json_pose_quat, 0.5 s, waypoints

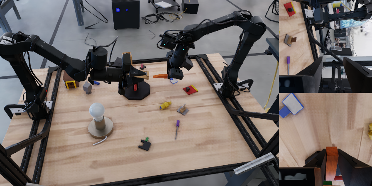R 95 -171 104, 5 26 -96, -99 16 -1, 16. L -48 -8 231, -4 -98 -17, -16 -16 97, 30. Camera -659 95 726, 72 -11 -69, -15 -99 0
{"right": {"position": [0.095, -0.171, 0.104], "rotation": [0.105, -0.644, 0.753, 0.082], "gripper": 0.016}, "left": {"position": [-0.048, -0.008, 0.231], "rotation": [0.642, 0.762, -0.074, 0.038], "gripper": 0.030}}

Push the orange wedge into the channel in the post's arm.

{"right": {"position": [0.098, -0.161, 0.103], "rotation": [0.105, -0.639, 0.758, 0.083], "gripper": 0.000}, "left": {"gripper": 0.031}}
